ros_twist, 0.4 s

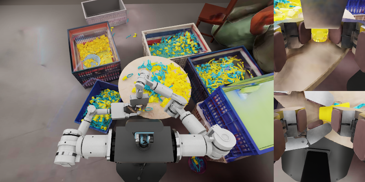R 381 21 48, 0 1 -100, 8 -100 -1, 51. L 384 4 19, 12 -98 -17, -99 -12 -1, 29. Camera -102 27 1354, 46 1 -89, 0 -100 -1

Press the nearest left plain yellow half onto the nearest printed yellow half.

right_twist: {linear: {x: -0.004, y: 0.004, z: -0.008}, angular: {x: 0.00, y: 0.00, z: 0.00}}
right_gripper: {position: 0.050}
left_twist: {linear: {x: 0.000, y: 0.000, z: 0.000}, angular: {x: 0.00, y: 0.00, z: 0.00}}
left_gripper: {position: 0.029}
